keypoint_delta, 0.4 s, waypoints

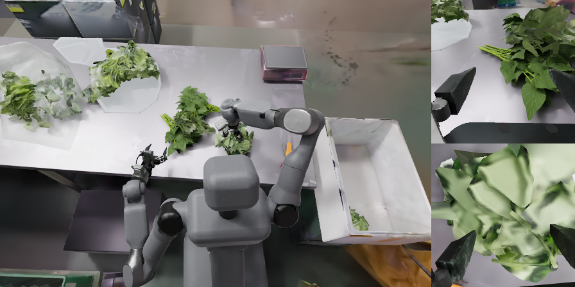R 107 1147 656, 15 98 9, -54 0 84, 87. L -316 1120 582, 20 29 94, 98 2 -21, 88. Camera 1251, 0 88 47, 100 1 0

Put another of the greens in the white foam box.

R501519499503500497498501504
